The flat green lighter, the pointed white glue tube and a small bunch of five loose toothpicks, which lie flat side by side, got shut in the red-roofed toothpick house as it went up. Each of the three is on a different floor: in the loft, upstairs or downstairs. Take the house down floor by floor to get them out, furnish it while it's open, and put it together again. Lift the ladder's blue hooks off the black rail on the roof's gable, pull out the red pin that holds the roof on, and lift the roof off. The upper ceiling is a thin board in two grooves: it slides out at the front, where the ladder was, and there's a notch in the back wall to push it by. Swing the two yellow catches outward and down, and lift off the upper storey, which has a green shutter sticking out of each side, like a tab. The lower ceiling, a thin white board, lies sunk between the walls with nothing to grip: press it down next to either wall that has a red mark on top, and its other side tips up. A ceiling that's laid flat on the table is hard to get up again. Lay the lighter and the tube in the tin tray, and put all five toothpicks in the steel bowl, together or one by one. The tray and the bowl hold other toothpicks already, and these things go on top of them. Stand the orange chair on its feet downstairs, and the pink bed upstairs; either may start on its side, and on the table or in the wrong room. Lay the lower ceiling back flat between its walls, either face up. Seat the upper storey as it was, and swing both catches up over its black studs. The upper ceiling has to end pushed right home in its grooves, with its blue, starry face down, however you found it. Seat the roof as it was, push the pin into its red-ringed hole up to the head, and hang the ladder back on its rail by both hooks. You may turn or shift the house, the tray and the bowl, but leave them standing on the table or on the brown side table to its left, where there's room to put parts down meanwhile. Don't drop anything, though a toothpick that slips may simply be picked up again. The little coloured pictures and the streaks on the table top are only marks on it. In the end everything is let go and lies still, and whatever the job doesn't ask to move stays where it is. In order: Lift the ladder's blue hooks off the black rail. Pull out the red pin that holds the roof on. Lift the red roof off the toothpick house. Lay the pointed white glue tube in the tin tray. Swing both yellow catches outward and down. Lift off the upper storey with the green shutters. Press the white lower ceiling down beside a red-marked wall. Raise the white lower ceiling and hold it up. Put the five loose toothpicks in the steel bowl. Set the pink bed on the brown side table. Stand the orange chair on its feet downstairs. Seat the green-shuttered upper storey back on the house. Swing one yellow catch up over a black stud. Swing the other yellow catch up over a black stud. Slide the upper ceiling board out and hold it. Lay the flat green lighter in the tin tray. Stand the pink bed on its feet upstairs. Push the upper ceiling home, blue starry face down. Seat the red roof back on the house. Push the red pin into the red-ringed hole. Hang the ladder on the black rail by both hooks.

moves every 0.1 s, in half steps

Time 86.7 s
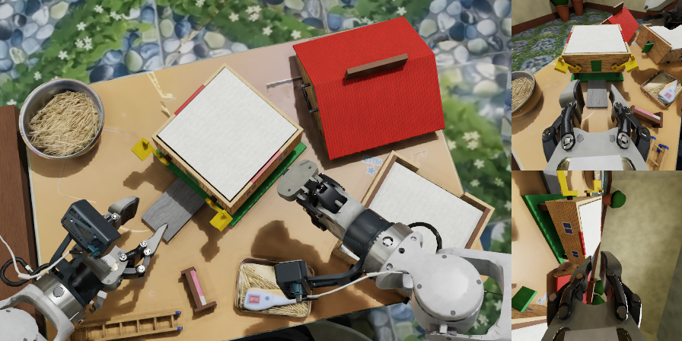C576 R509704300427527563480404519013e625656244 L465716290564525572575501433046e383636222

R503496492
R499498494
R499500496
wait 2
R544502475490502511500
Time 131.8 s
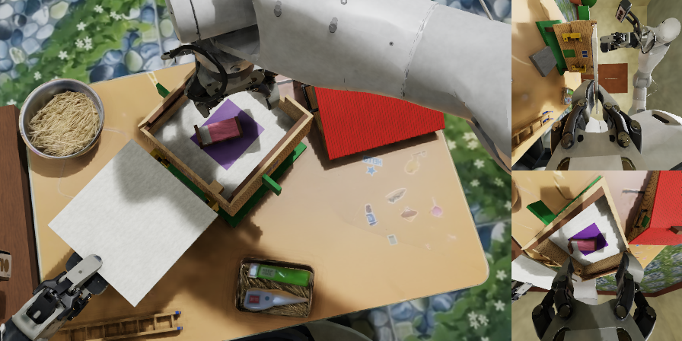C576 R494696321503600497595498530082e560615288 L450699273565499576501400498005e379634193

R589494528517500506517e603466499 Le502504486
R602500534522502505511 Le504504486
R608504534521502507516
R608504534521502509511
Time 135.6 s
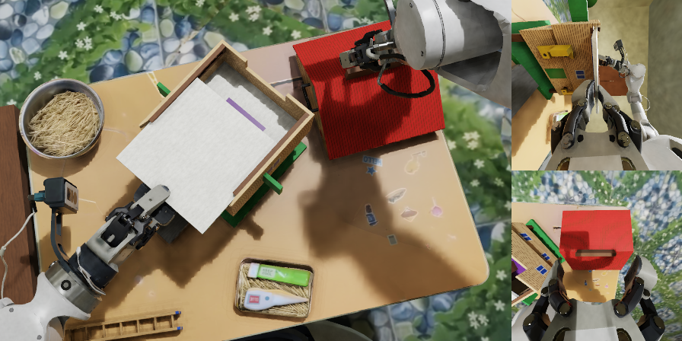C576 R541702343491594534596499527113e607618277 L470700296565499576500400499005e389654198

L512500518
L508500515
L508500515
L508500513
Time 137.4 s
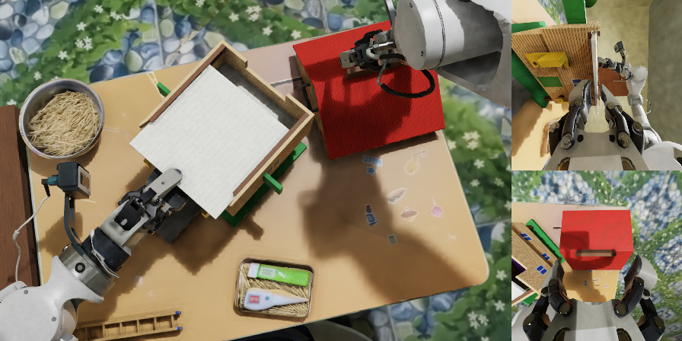C576 R541702343491594534596499527113e607618277 L474700300565499576501400498015e390657201

L458502454503502506500
L467504461514508530496
L485504480527512554500
L490496497533514559494
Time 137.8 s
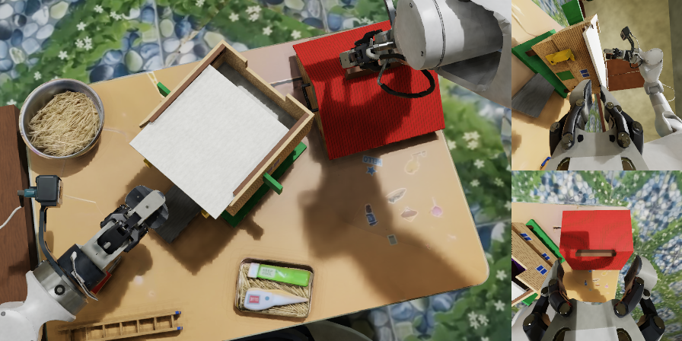C576 R541702343491594534596499527113e607618277 L468701294569507572527405484012e386650198

L490494501533514559500
L492494501533514559500
L494494499534514561500
L496492501535514559492
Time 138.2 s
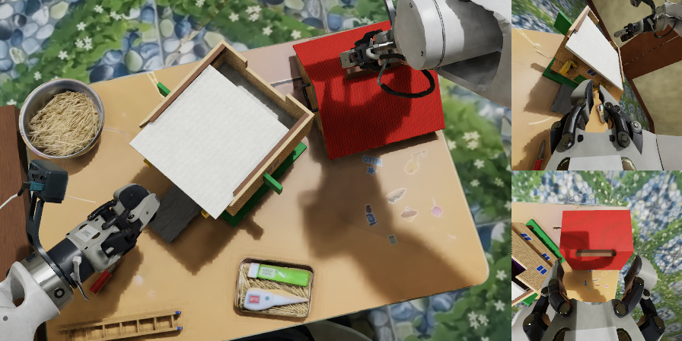C576 R541702343491594534596499527113e607618277 L467702293570522568562433459005e382644198

L498492502533514559492
L504498501533516559500
L508502499533516559500e498496498
L512504500533514559500e502504500
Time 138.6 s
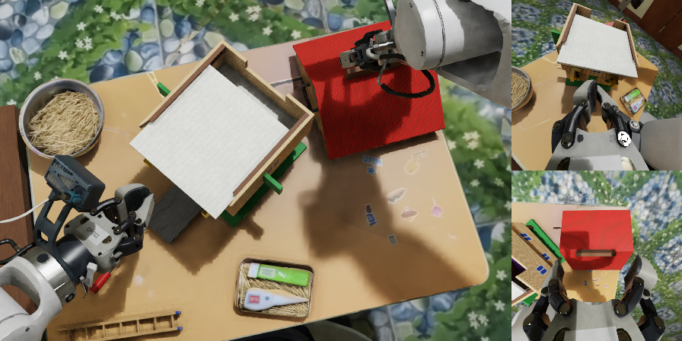C576 R541702343491594534596499527113e607618277 L467703293564537567577479439000e381641199

L516502502533514557500
L516498500518510531500
L510494497505502507500
L504496499
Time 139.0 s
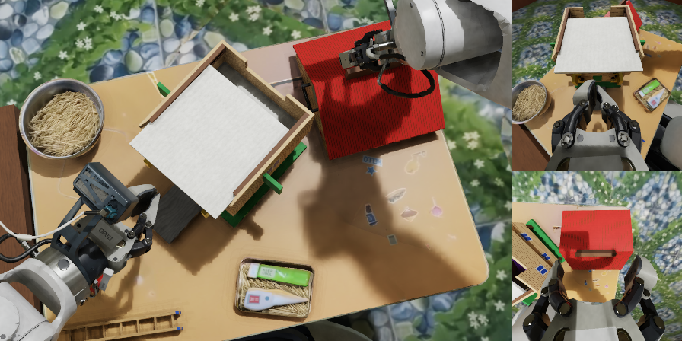C576 R541702343491594534596499527113e607618277 L468703294559542569576501435000e381641199

L504498499
hold
hold
L506500503
L509500507
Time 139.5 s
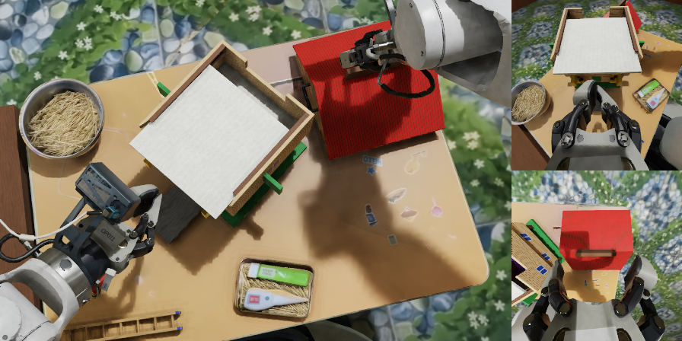C576 R541702343491594534596499527113e607618277 L469703294559542569575501434000e382642200

L509498509
L506498513
L506500513
L505500511
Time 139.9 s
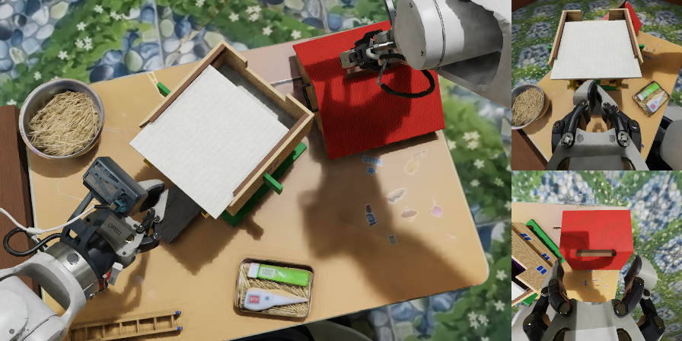C576 R541702343491594534596499527113e607618277 L471703295560542569575501434000e383644201

L505500511
L506500513
L506498513500502500500
L506498513
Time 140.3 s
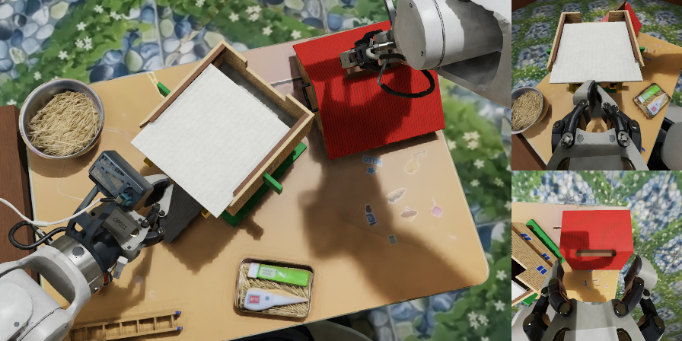C576 R541702343491594534596499527113e607618277 L473703297560542568575501434000e383645202

L506498513
L507498511
L506498513
L508500513
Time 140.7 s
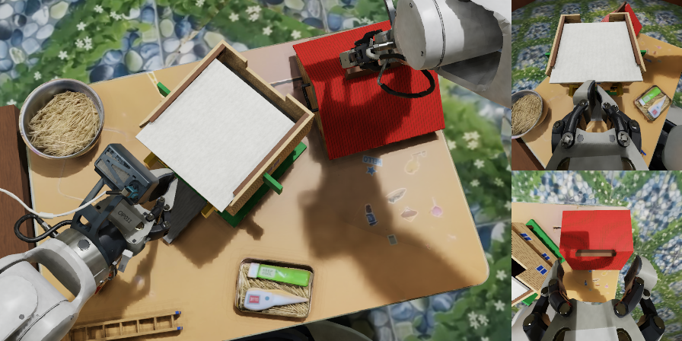C576 R541702343491594534596499527113e607618277 L474703299560542568575500434000e384647204

L507498511
L505498511
L503500510
L505500509
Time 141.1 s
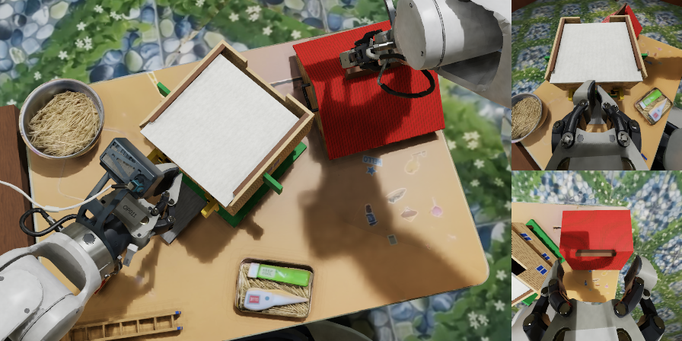C576 R541702343491594534596499527113e607618277 L475703300560542568575500434000e385648205

L503500508
L503500508
L503500508
L501500504
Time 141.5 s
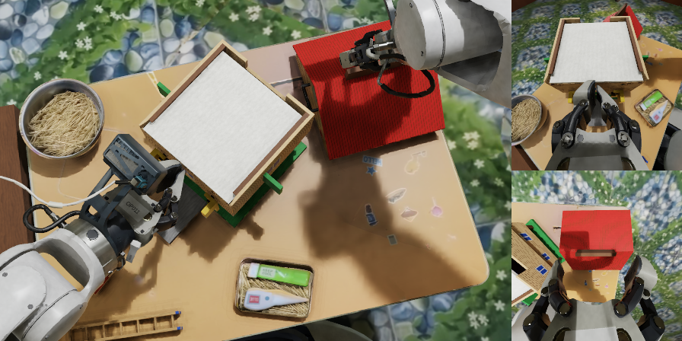C576 R541702343491594534596499527113e607618277 L476703301560542568575500434000e386649206

L500500500
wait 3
L484504484
L473508472
L470512468
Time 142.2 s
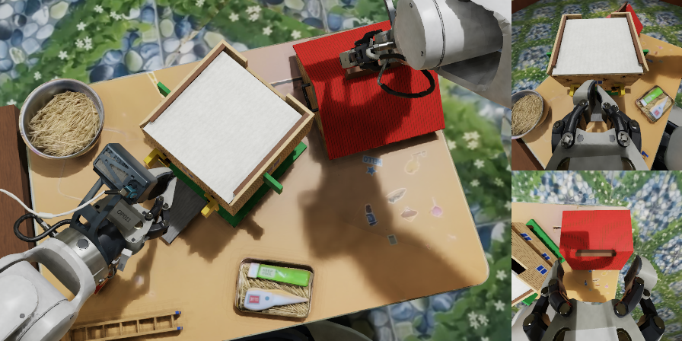C576 R541702343491594534596499527113e607618277 L473704299560541569575501434000e384647203

L485506480
L488510484
L490512485
L488516484
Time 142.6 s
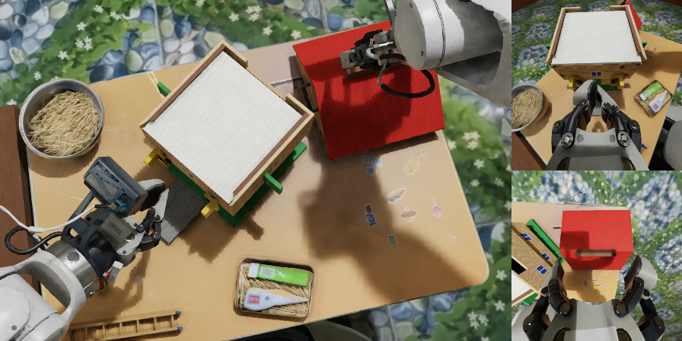C576 R541702343491594534596499527113e607618277 L471705295560541568575501434000e383644201

L488516486
L487514488
L489514489
L489512490
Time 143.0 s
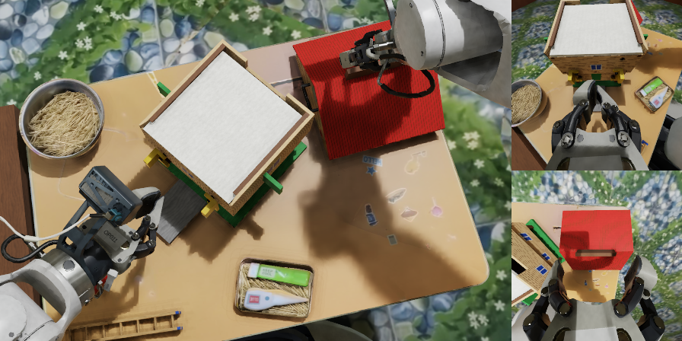C576 R541702343491594534596499527113e607618277 L469707293560541568575501434000e382644200

L489512490
L493508495
L496506497
L498502498
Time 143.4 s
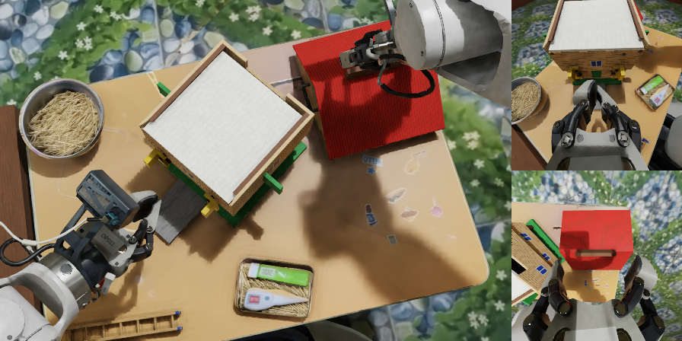C576 R541702343491594534596499527113e607619277 L468708293560541568575501434000e382643199

L498502498
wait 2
R500524498
R500546498504500501500
R501556496
R503554494
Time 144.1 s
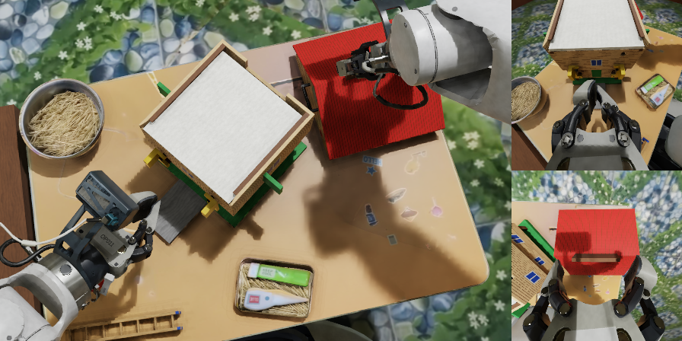C576 R541709343491593536596499526113e607622277 L468709292560542568575501434000e382643199

R503538496
R500526498
R500514500
R500510500
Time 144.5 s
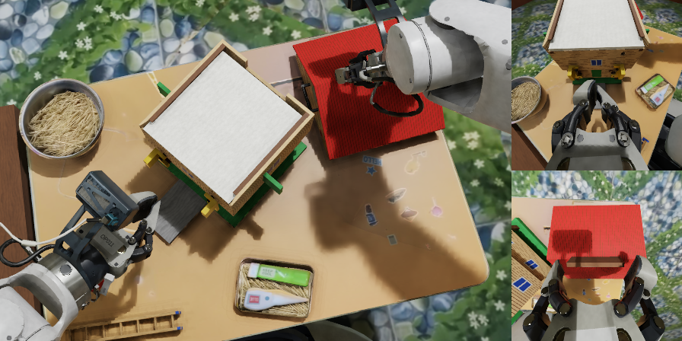C576 R541715342491593536596499526113e606624278 L468709292560542568575501434000e382643199

R500506502500500500460
R500504502500500498460
R500502502500500498471
R502502500500498500474
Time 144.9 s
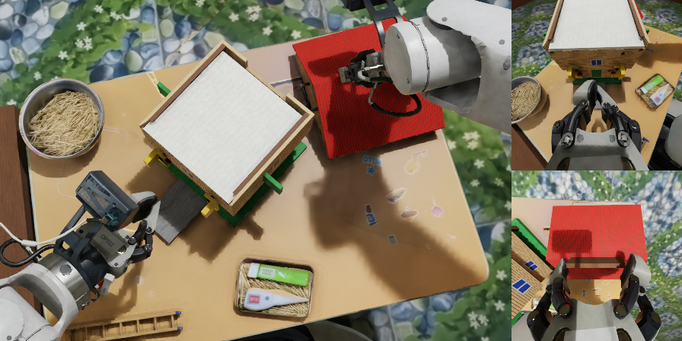C576 R541715342491593536596499527098e605625278 L468709292560542568575501434000e382643199

R502502500500500500474
R504502501500500500474
R502486500
R502470498
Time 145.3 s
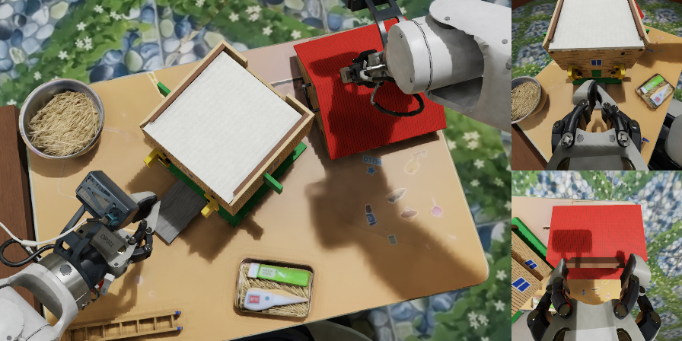C576 R542714342491593536596499527098e606624278 L468709292560542568575501434000e382643199

R500444502
R498430502
R495450505
R496478503
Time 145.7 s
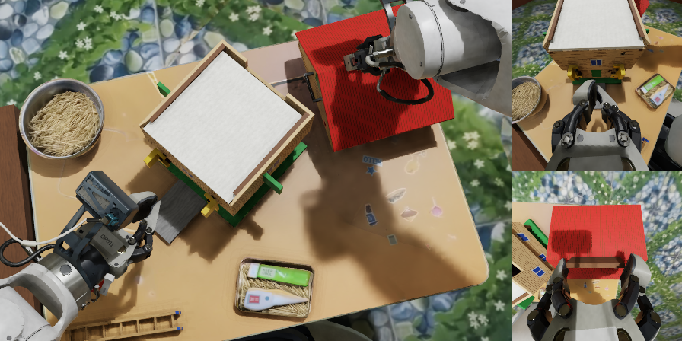C576 R541705342491593536596499527098e607620277 L468709292560542568575501434000e382643199

R498496500e502508498
Re502510500
hold
hold
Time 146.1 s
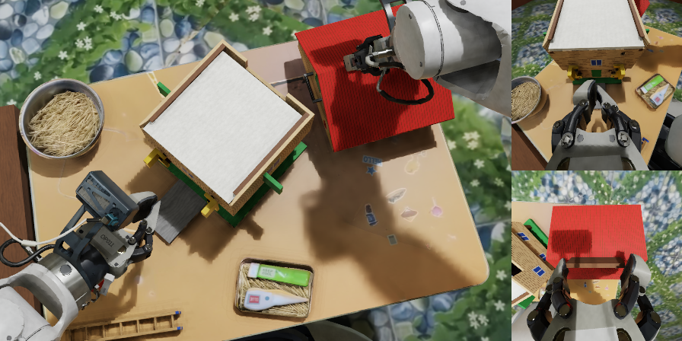C576 R541704342491593536596499527098e608620276 L468709292560542568575501434000e382643199

hold
hold
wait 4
R499442492500488500490 L500500502
R496384485500476500490 L502502502
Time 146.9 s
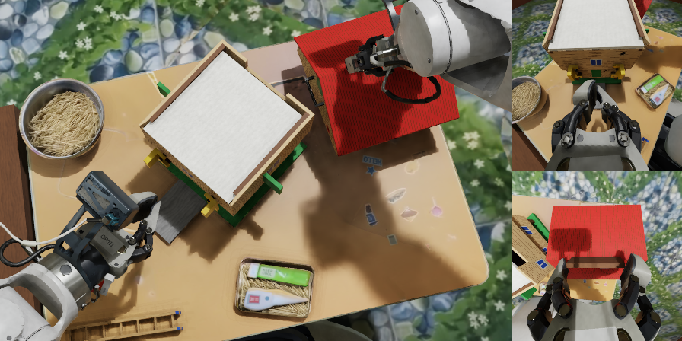C576 R541698340489594534595500533098e609618275 L468709292560542568575501434000e382643199

R495350493504472501490
R495350491504472501490
R483366488504474501490e510468485
R472380484504474501490e499476494
